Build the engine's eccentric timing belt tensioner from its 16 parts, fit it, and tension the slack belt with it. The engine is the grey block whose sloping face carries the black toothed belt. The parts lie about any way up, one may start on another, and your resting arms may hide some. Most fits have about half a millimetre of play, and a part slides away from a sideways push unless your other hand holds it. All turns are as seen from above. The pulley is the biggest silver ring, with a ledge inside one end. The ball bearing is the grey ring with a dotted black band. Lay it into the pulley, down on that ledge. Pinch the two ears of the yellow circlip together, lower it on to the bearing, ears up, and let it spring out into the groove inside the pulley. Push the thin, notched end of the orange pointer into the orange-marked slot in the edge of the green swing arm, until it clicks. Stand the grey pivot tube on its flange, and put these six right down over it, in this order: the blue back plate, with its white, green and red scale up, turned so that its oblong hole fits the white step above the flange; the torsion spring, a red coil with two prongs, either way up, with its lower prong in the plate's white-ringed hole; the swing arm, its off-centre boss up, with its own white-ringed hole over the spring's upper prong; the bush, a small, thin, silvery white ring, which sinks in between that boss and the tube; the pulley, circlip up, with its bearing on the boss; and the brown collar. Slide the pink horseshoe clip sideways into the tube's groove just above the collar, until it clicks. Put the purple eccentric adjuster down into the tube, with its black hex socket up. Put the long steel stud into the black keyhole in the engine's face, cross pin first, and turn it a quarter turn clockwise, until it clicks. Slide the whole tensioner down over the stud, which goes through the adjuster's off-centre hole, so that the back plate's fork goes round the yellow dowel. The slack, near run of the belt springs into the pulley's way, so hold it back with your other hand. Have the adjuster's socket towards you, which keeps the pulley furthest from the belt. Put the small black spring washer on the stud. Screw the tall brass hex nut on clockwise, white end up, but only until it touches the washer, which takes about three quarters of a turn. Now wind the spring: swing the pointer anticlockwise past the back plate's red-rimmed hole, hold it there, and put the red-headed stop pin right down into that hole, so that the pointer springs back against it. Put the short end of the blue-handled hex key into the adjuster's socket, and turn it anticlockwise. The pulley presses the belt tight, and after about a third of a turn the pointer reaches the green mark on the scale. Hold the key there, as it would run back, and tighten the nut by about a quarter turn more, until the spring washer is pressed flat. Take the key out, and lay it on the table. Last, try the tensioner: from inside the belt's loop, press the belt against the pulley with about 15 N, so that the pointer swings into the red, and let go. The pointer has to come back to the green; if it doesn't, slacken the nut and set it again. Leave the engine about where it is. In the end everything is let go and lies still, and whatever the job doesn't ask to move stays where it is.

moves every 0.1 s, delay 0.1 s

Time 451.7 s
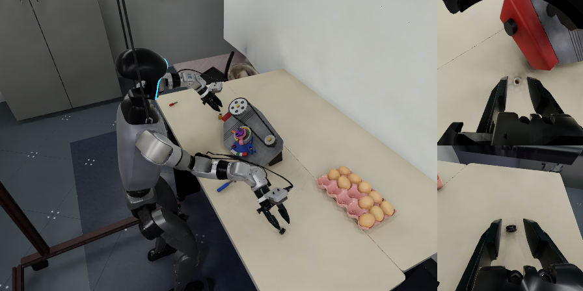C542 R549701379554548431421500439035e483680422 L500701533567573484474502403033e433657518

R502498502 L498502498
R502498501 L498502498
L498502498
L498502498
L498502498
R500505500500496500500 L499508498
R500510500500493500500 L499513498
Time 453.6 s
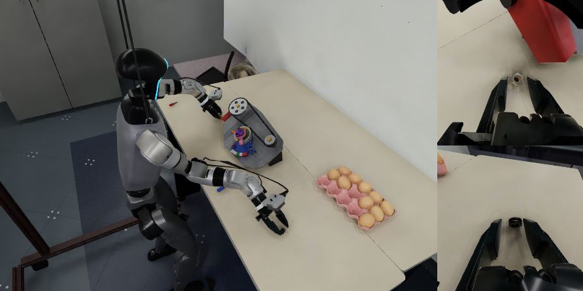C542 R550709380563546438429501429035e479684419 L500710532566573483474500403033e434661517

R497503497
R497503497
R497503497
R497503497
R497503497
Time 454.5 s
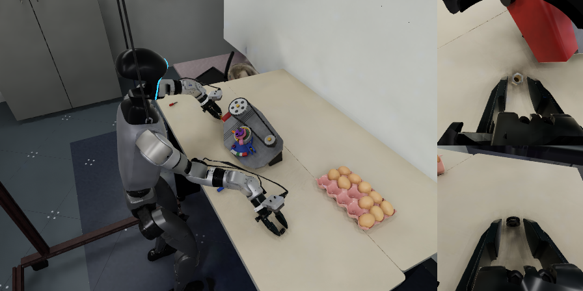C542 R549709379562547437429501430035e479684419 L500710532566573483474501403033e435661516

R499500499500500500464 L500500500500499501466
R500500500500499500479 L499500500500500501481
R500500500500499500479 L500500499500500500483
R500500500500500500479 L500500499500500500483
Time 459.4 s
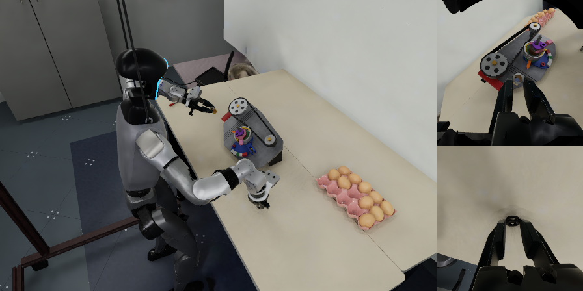C542 R533708404518595525575503434021e486663383 L494678500592536484469542415017e410647517

R505494498501502498490
R505494498501502498490
R505496498502502498490
R506498497502503497490
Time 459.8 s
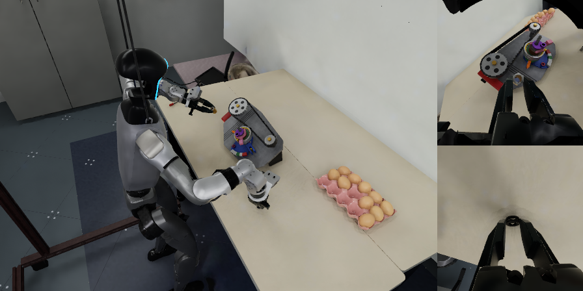C542 R532709404518595524576503434021e486663383 L494678500592536484469542415017e410647517

R506498497502503497490
R506497497502503498490
R506495496501503498490
R505494497501503498490
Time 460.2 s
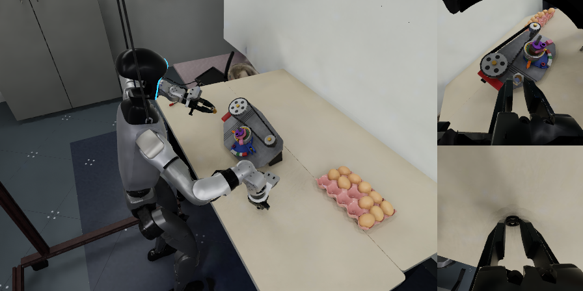C542 R533710404518595525576503435021e486664384 L494678500592536484469542415017e410647517

R505494498502503497490
R506493498502503497490
R506493498502503497490
R505494497502503498490
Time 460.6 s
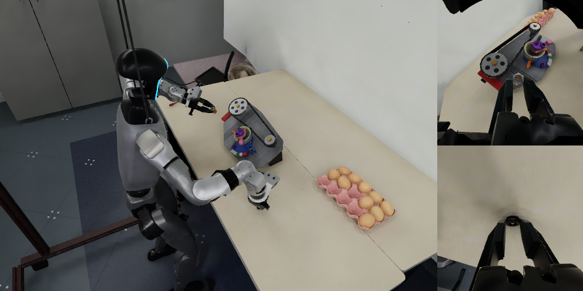C542 R532710404518595525575503434021e486664384 L494678500592536484469542415017e410647517

R505494498502503498490
R506494498502503498490
R506494497501503498490
R506494498501503497490
R505494498502502497490
R505493498502502497490
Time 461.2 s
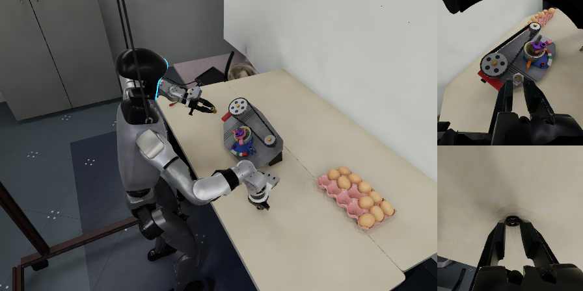C542 R532710404518595524575503434021e486664384 L494678500592536484469542415017e410647517

R505494497502503498490
R506494497502503498490
R506494497502503498517
R506493497502503497517
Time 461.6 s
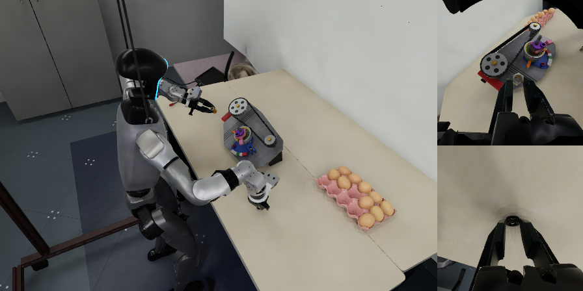C542 R533710404518595524575503434023e486664384 L494678500592536484469542415017e410647517

R505493498502503497514
R505493498502503497500
R505494497502503498500
R505494497501503498500
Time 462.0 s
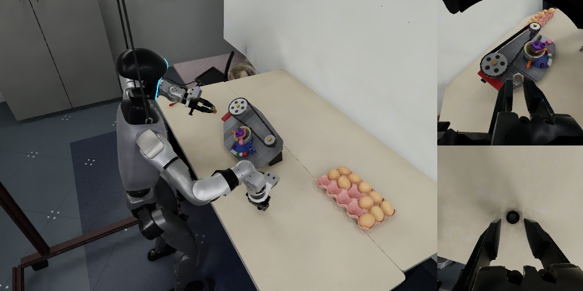C542 R533710405518595525575503434037e486664384 L494678500592536484469542415017e410647517

R505494497501503498500
R505494497501503498500
R506493498502502498500
R506493497502502498500
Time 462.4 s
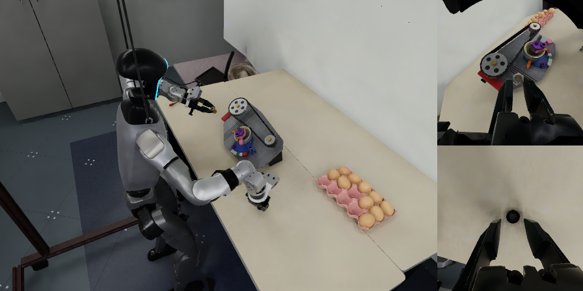C542 R532710404518595524575503434037e486664384 L494678500592536484469542415017e410647517

R506493497502503497500
R506493497502503497500
R506493497502503497500
R505494497501503498500
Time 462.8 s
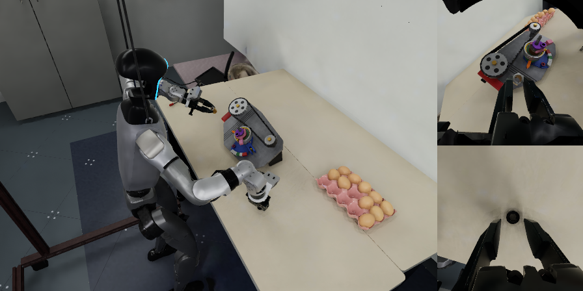C542 R532710405518595525576503435037e486664384 L494678500592536484469542415017e410647517

R505494497501503498500
R505494497501503498500
R506494497502503497500
R506493497502503497500
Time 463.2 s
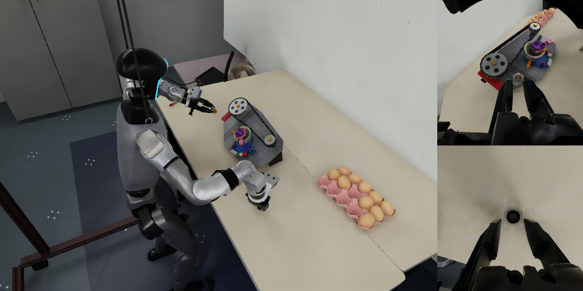C542 R533710404518595525575503434037e486664384 L494678500592536484469542415017e410647517

R505494497502502498500
R504496497
R504496497
R503496497
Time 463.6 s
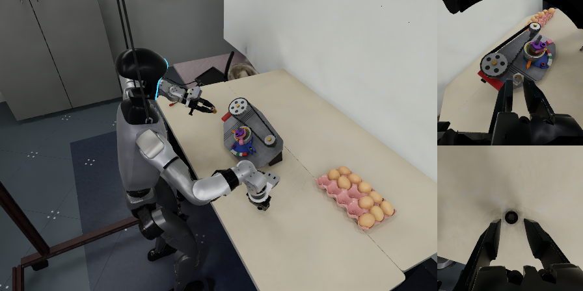C542 R533709404519595525575503434037e486664384 L494678500592536484469542415017e410647517

R503496498
R503496498
R503496498
R503496498
R503496498
R503496498
R503497498
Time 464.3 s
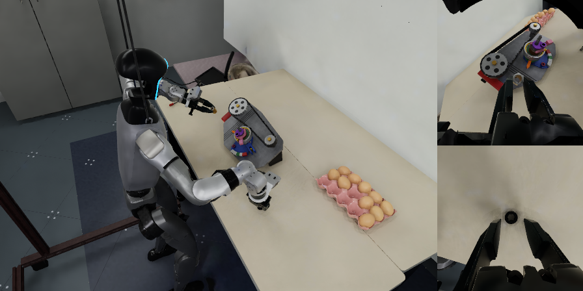C542 R533709404519595526575503434037e486664383 L494678500592536484469542415017e410647517

R503497498
R502497498
R502497498
R503497498
R503497498
R502497498
R502497498
R503497498
R503497498
R502497498
R502497498
R502497498
R502497498
R502497498
R502498499503498497500
R503497499506495495500
R503497501510491492500
R504495504512489491500
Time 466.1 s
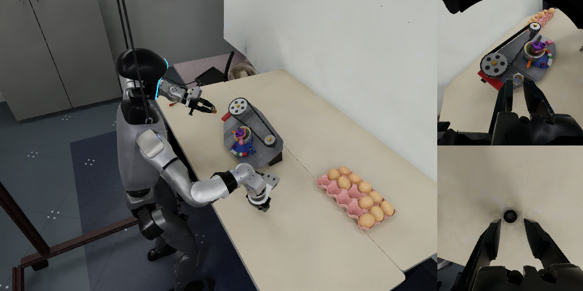C542 R533710403520594529577503437037e484665382 L494678500592536484469542415017e410647517

R505494506513488490500
R506492506513488490500
R505493503512490492500
R503495503510492494500
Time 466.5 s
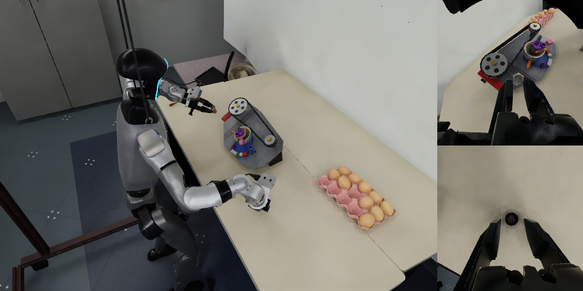C542 R533710405524587544586502449037e480667379 L494678500592536484469542415017e410647517

R502498502507496496500
R502501501504498497500
R502502500503500499500
R501504499
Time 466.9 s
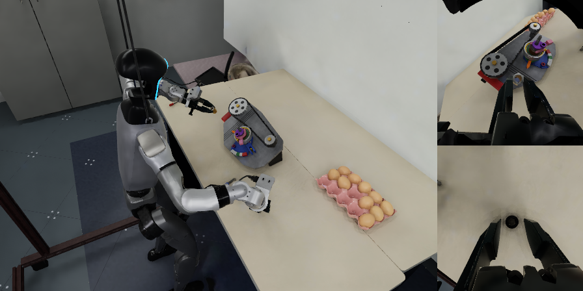C542 R534710406524583551589502455037e479668378 L494678500592536484469542415017e410647517

R501502498
hold
R501499498
hold
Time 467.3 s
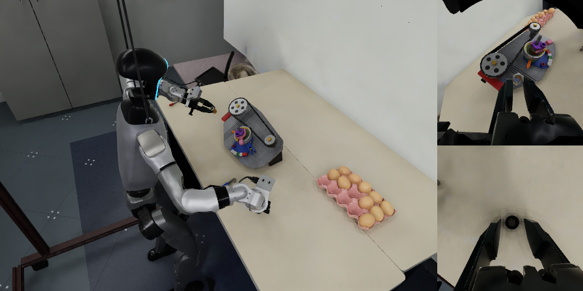C542 R534711406524582552589503455037e479668378 L494678500592536484469542415017e410647517

hold
hold
hold
hold
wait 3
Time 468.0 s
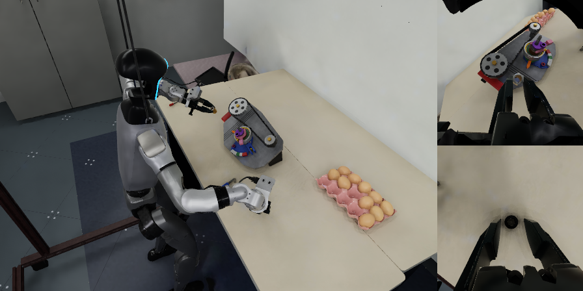C542 R534710405524582552589503454037e479668378 L494678500592536484469542415017e410647517

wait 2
R499501500
R499502501
R499501501
R499500502
R500500502
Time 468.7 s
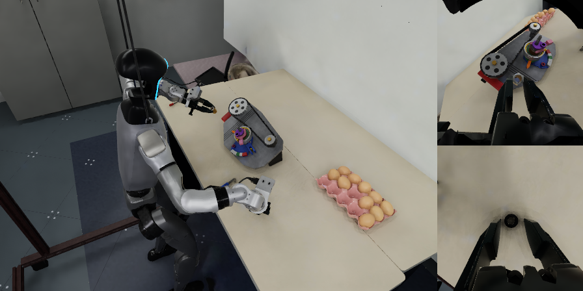C542 R534711405524582552589503454037e478669378 L494678500592536484469542415017e410647517

hold
hold
hold
R500499502
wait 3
R500499501500500499462
R500500501500500499462
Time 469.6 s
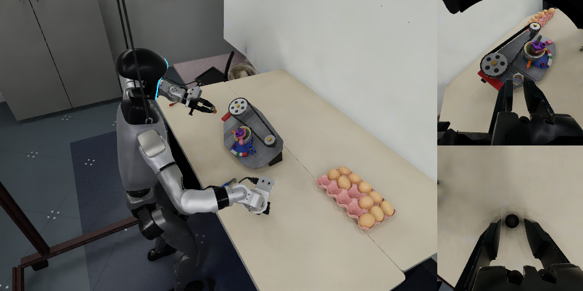C542 R534711405524582552589503454030e478669378 L494678500592536484469542415017e410647517

R500500501500500500477
R500501500500500501479
R499501499500500501479
R499501499500500500479
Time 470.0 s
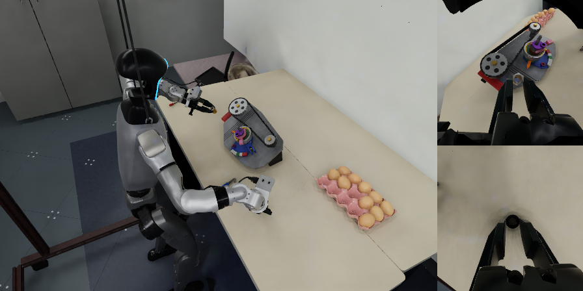C542 R534711406525582552589502454021e478669378 L494678500592536484469542415017e410647517

hold
hold
hold
hold
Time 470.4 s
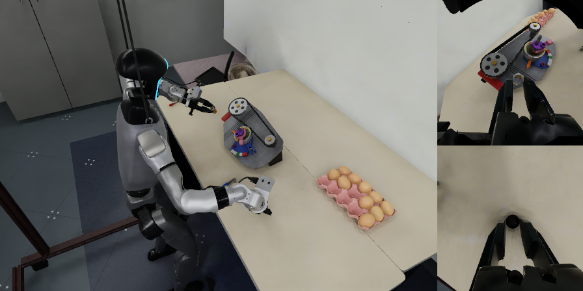C542 R534711406525582552589502454021e478668378 L494678500592536484469542415017e410647517

R500491500
R500482500
R498472506502500498490
R497467514504500495490
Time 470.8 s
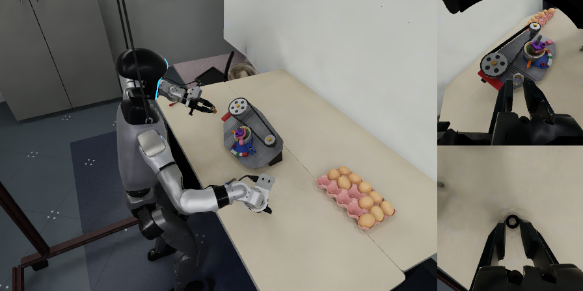C542 R534706406526581552589501454021e478668377 L494678500592536484469542415017e410647517

R493458528508501491490
R491452537510501487490
R488449547512501485490
R485451551513501486490
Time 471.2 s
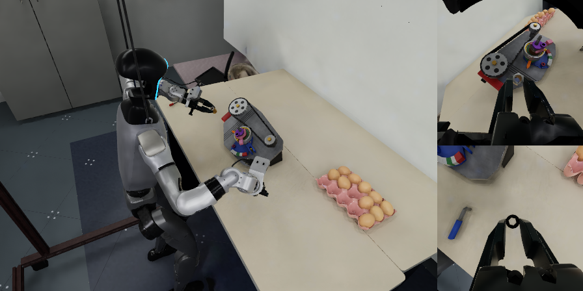C542 R531691418536570561589495454021e478668378 L494678500592536484469542415017e410647517

R482456555511500488490
R479461556509498489490
R476472557504496491490
R473481559500494492490
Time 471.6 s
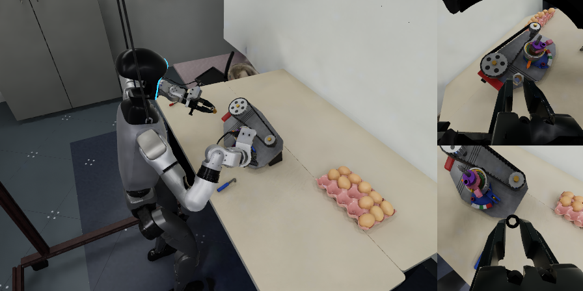C542 R525676437544555571588488455021e482672385 L494678500592536484469542415017e410647517

R471493558495492491490
R465502558493487493490
R470511549493488493490
R480518536492491492490
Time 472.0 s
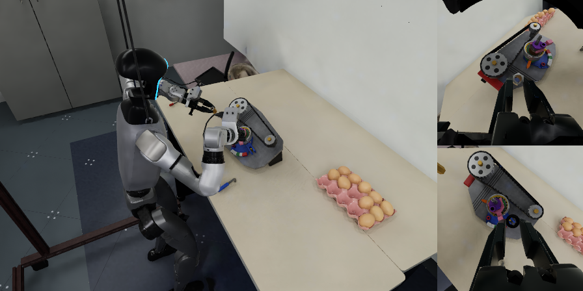C542 R516671457544551574590475465021e491668396 L494678500592536484469542415017e410647517

R491516526494495494490e505495507
R500508521497497495490e506490503
R501505513
R500504508
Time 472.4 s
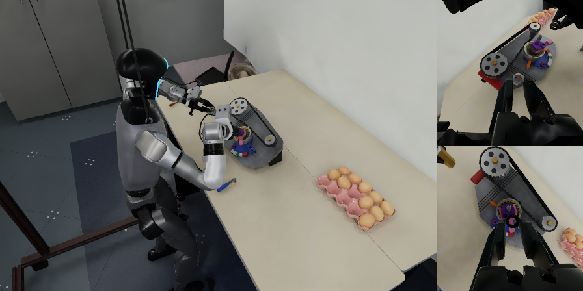C542 R513676466542553574590467473021e493667400 L494678500592536484469542415017e410647517

R502500503
R502499502
R502498502
R502498502
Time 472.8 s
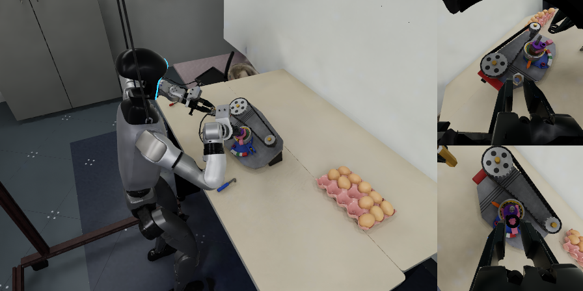C542 R513676467541553574591467473021e493667400 L494678500592536484469542415017e410647517

R502499502
R502499502
R501499502
R501499502
R502499501
R501499501
R501499501
R501499502
R501499502
R501499501
R501499501
R501499501
R503497507
R504496513
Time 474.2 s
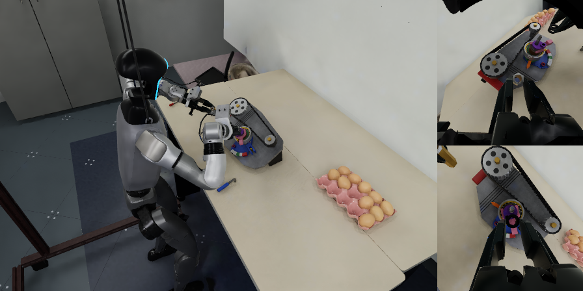C542 R513676467541553574591467473021e493667401 L494678500592536484469542415017e410647517

R505496516
R506498515e507488510
R506501510e506487503
R504504507
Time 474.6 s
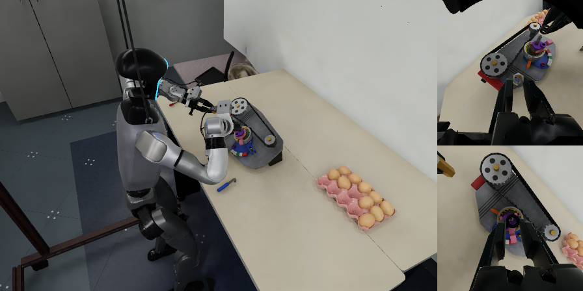C542 R515675472542553574590466473021e494665404 L494678500592536484469542415017e410647517

R502505505
R503503504
R506502503
R505503503
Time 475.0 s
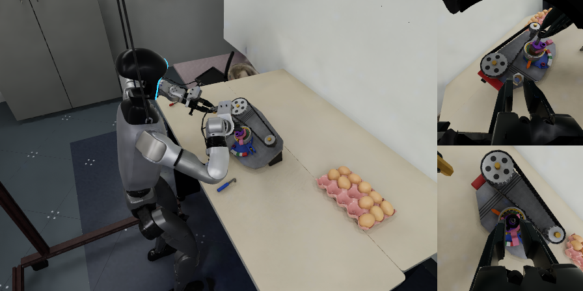C542 R514677473541553574591467473021e495663403 L494678500592536484469542415017e410647517

R505504502e501495498
R505504502e501495498
R505505503
R505505504
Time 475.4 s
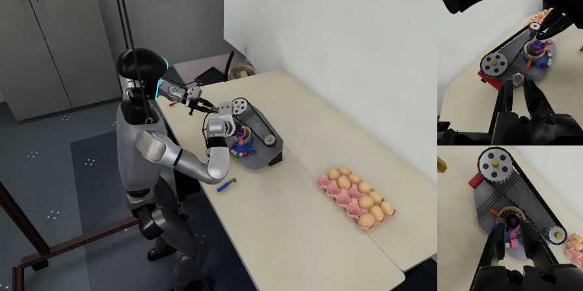C542 R516679474541553574591467473021e495663402 L494678500592536484469542415017e410647517

R506505503
R506507503
R506506503
R506507503
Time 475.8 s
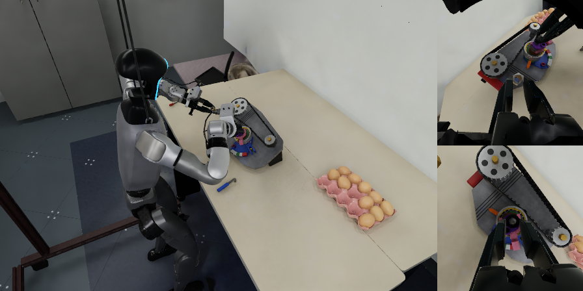C542 R517681474541553574591467473021e495663402 L494678500592536484469542415017e410647517

R504504502
R503502501
R502500501
R502500501
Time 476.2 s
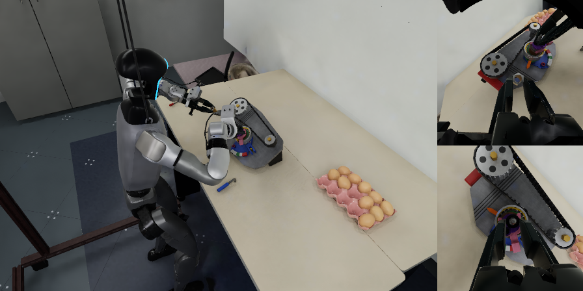C542 R517682475541553574591467473021e495664402 L494678500592536484469542415017e410647517

R502500501
R502500501
R502500501
R502500501
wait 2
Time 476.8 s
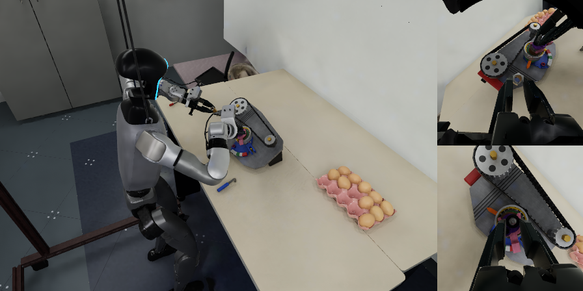C542 R517682475541553574590467473021e495664402 L494678500592536484469542415017e410647517

hold
hold
hold
R501498500
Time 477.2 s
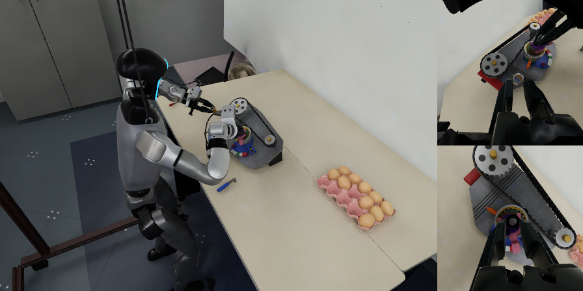C542 R518682475542553574590467473021e495664402 L494678500592536484469542415017e410647517

hold
R501499500500500499514
R501499500500500499510
R500499500500501500508
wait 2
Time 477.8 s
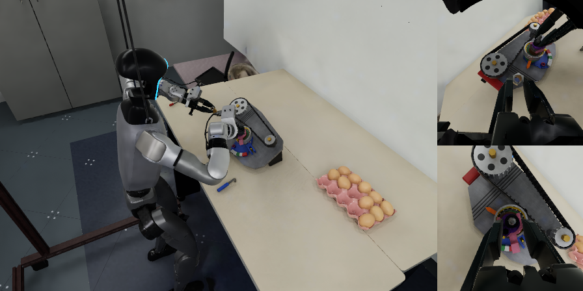C542 R518683475543553573590466472030e495664402 L494678500592536484469542415017e410647517

R500498501
R500498501
R500498501
R499498501
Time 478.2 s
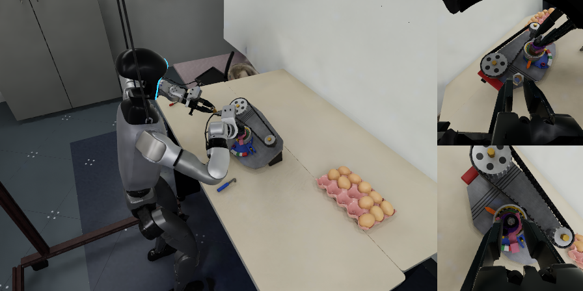C542 R518682475543554573590466472030e495664403 L494678500592536484469542415017e410647517

R499498501
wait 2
R495490498
R491481495
R485481485504501502500
R483487475507504504500
R482504460514510509500 L504499492499497500490
